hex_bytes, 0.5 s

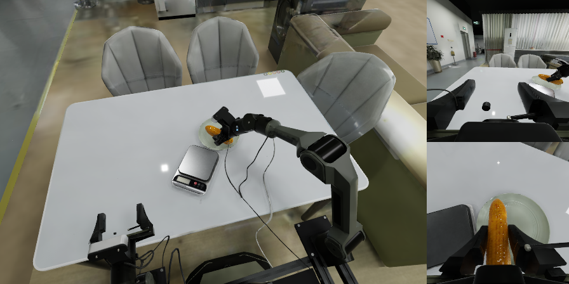R 26 710 523, -51 78 35, 58 1 81, 34. L -254 586 158, -28 2 96, 96 5 28, 83. Camera 784, 0 83 56, 100 0 0

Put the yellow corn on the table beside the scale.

8864F084381E8097B7FFF800800800800800800000
